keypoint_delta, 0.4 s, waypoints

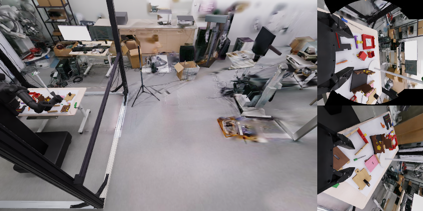R -1426 1587 1518, -51 71 48, 64 -6 77, 74. L -1973 1547 1475, 10 59 80, 99 0 -12, 108. Camera 1713, 0 74 67, 100 0 0

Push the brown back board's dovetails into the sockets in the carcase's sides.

R564520544525518446454521442
